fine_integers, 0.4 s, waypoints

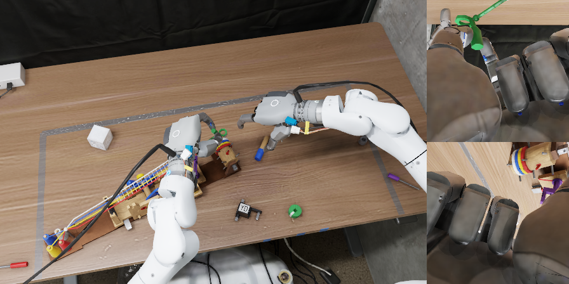R 527 -132 195, 7 12 -99, -83 -54 -12, 77, tips -73 -118 233, -71 -211 234, -30 -145 134, -9 -147 131, 10 -153 122. L 534 -21 245, 28 -55 -78, 93 36 8, 9, tips -56 158 220, -56 177 222, -30 153 127, -9 155 123, 10 160 115. Camera 47 80 1131, 46 -9 -88, -19 -98 0
52726,-13161,19524,-26434,14318,-79,7708,-7321,-11831,23342,-7094,-21069,23383,-2996,-14460,13416,-894,-14679,13053,997,-15349,12243,53436,-2075,24461,14501,20572,-4110,939,-5598,15842,21973,-5637,17718,22173,-2982,15291,12708,-905,15485,12331,1035,16050,11513

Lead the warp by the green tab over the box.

52714,-13171,19513,-26441,14333,-71,7966,-7293,-11911,23355,-7091,-21062,23384,-2993,-14454,13423,-897,-14685,13046,996,-15352,12241,53712,-4142,18492,14973,20885,-3694,0,-5599,15836,21976,-5641,17729,22177,-2982,15291,12708,-899,15473,12348,1035,16050,11513
